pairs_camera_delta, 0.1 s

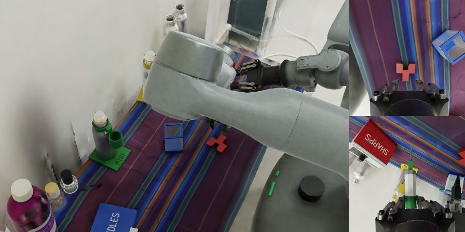R 130 -96 1247, -85 5 53, -13 95 -29, 25. L 122 40 1249, 14 47 87, -81 -45 37, 35. Camera 1068, 0 -62 -78

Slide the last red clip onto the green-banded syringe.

R: position x=+2 y=+1 z=+2 rotation rx=-0.1 ry=+0.3 rz=-0.1 grip=-25 | L: position x=+2 y=+1 z=+7 rotation rx=-0.9 ry=+0.0 rz=+0.5 grip=+1
